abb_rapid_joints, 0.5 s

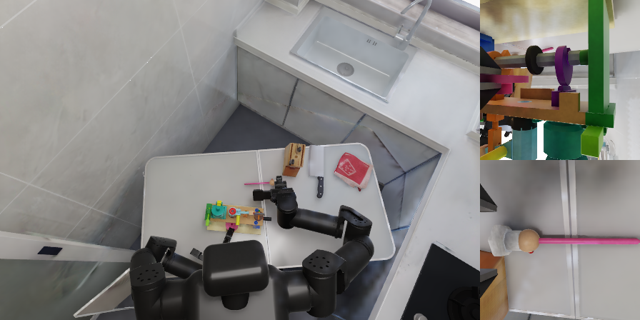R joints -38 -49 80 -116 24 69 34, 423 -235 70, 49 -10 -87, 87 2 49, 59. L joints -34 24 -124 -106 -165 -73 -90, 217 16 93, 89 -46 -2, 1 -3 100, 8. Camera 76 -20 1373, 35 -2 -93, -8 -100 0
T_ROB_R: MoveAbsJ [-38.3,-49.2,79.7,-115.7,23.7,69.4,33.7], vmax, fine, tool0;
T_ROB_R: g_MoveTo 58.7;
T_ROB_L: MoveAbsJ [-34.2,24.0,-124.0,-106.4,-164.8,-73.4,-90.4], vmax, fine, tool0;
T_ROB_L: g_MoveTo 8.2;

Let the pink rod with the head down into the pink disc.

T_ROB_R: g_MoveTo 57.9;
T_ROB_L: MoveAbsJ [-36.2,23.7,-124.0,-106.1,-164.5,-72.3,-88.7], vmax, fine, tool0;
T_ROB_L: g_MoveTo 5.8;
